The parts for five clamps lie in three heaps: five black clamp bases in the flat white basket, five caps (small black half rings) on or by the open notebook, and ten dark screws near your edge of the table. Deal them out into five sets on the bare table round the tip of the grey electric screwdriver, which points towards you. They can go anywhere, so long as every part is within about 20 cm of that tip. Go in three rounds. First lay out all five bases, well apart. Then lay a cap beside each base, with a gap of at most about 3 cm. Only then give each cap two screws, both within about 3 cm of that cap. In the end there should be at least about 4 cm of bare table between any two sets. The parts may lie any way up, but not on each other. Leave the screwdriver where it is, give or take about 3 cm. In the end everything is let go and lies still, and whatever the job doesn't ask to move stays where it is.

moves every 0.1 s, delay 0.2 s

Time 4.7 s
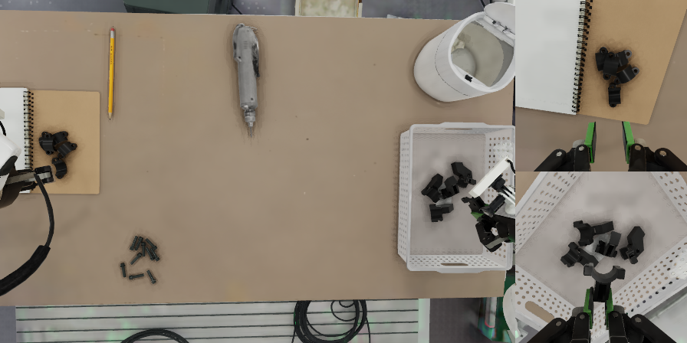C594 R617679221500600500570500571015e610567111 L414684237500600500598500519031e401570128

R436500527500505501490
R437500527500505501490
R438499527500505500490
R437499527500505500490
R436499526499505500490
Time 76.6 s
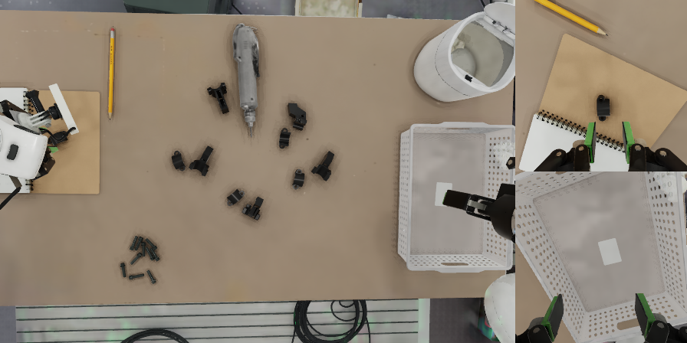C594 R609674224500600500595500470083e606567111 L414689255500600500544500410031e403576145

hold
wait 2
L504507502
L508514504
L508523504
L504526502
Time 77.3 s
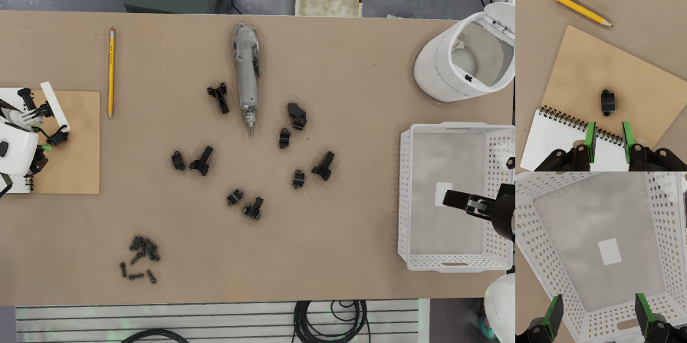C594 R609674224500600500595500470083e606567111 L413690255500600499544499410031e403577146

L500523500
L500518501
L500510501
L500505500
L500501500501499500468
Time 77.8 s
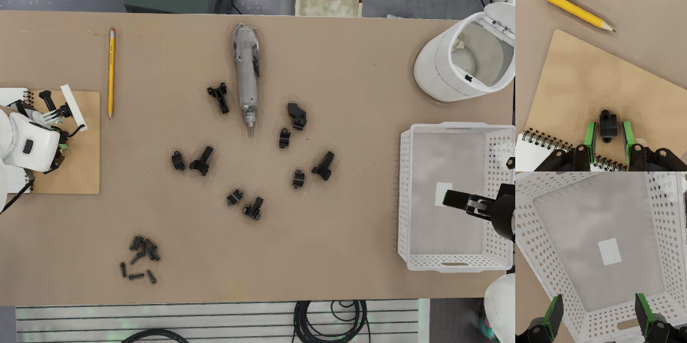C594 R609674224500600500595500470083e606567111 L415702256500600499544499410031e404579151

L500500500501499500468
L500500499500500500471
L500500499500500500479
L500494499500500500480
L501489499500500500480
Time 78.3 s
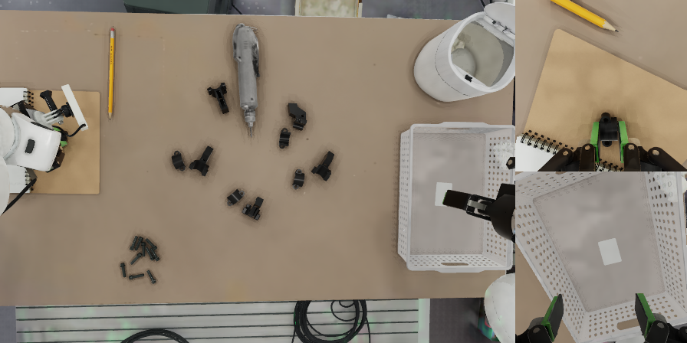C594 R609674224500600500595500470083e606567111 L414703256500600500545500411020e404580151

L500474499
L500464500
L500469500
L500483499
L500498500
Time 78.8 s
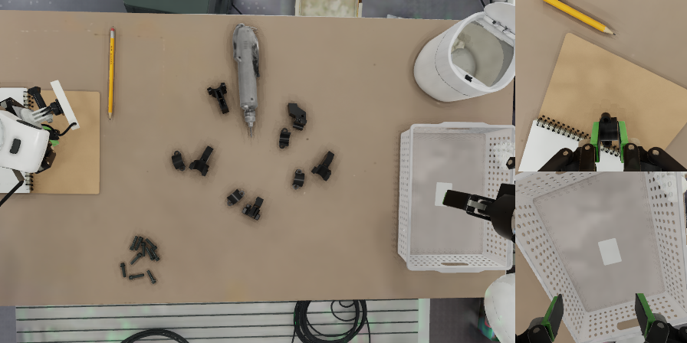C594 R609674224500600500595500470083e606567111 L415691256501600500544500410020e404577148

hold
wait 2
L503500502
L507500503500499501490
L524500507500496501490
L538500511500494500490
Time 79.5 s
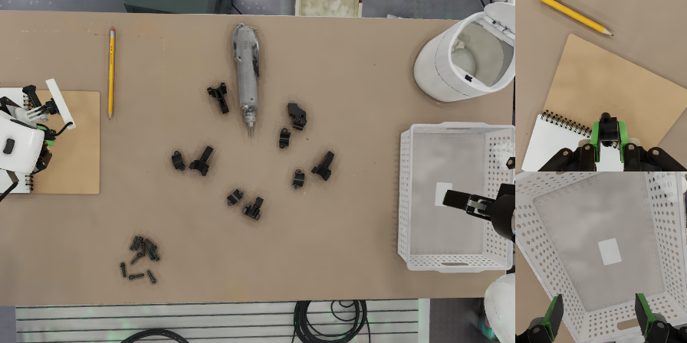C594 R609674224500600500595500470083e606567111 L415689256500600500545500411020e404577147

L554500515500493500490
L558501517499492500490
L561500518499491501490
L561500519500491501490
L560499519500491500490
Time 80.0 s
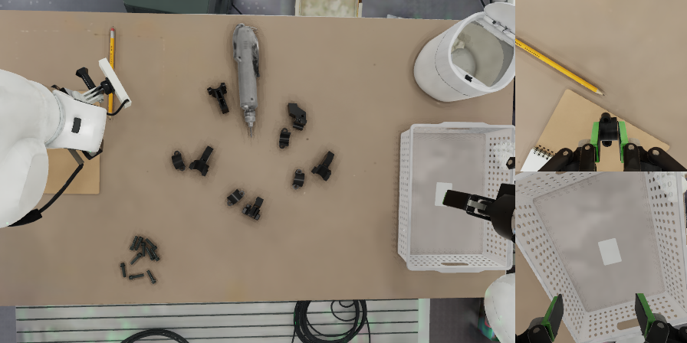C594 R609674224500600500595500470083e606567111 L440689263500600500556500417020e411582154

L560499519500491500490
L558499519499492500490
L558500518500492501490
L544506514500493501490
L531512511500495501490
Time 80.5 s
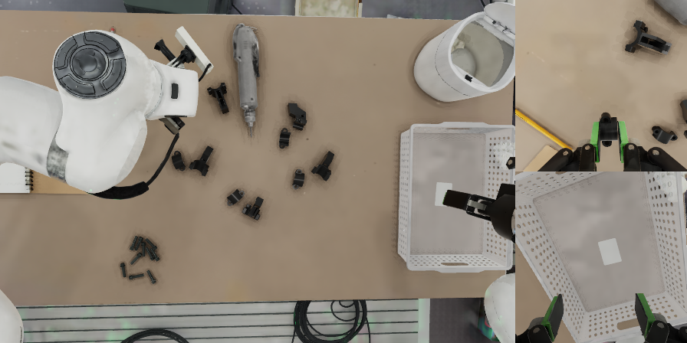C594 R609674224500600500595500470083e606567111 L472689271501600500568500427020e423594165

L512521507
L504526504
L500524501
L500519501
L500510500
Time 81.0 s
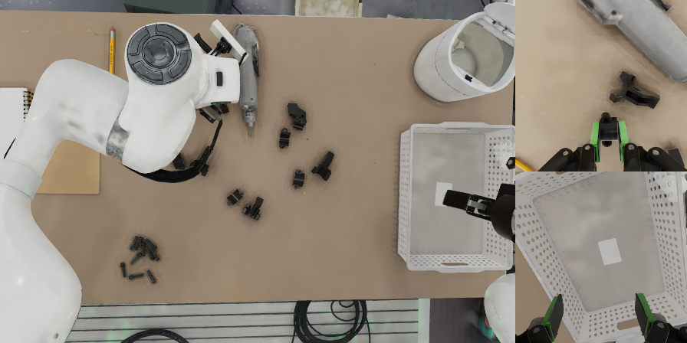C594 R609674224500600500595500470083e606567111 L484699275500600500573500431020e430605171

L500506500
L500502501500500500514
L500500501500500500510
L500500501500500500510
hold
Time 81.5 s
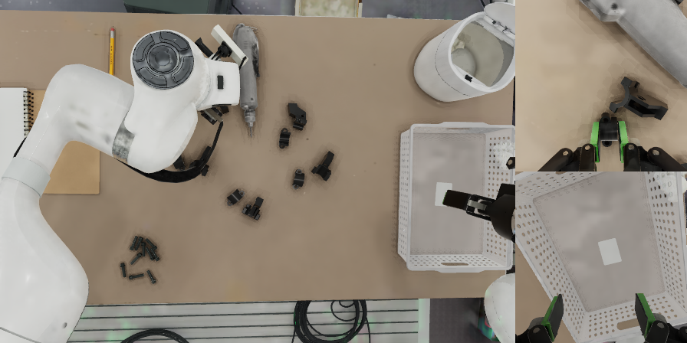C594 R609674224500600500595500470083e606567111 L484703275500600500573500431023e430606172

hold
hold
L500493500
L500486500
L497472494500500500484
L495463489500500500484
